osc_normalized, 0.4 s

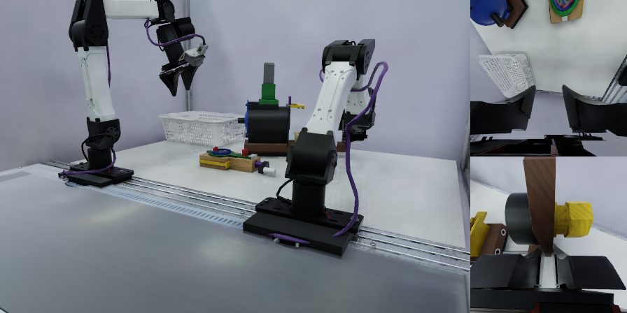R 617 -238 68, 87 42 -27, 44 -90 1, 14. L 299 247 240, 23 -27 -94, -96 12 -27, 61. Camera -598 -497 284, 83 50 -23, 51 -86 0

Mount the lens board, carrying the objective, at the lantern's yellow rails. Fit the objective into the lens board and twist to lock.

[-0.004, 0.014, -0.001, 0.007, -0.001, -0.002, 1.00, 0.000, 0.000, 0.000, 0.000, 0.000, 0.000, -0.42]
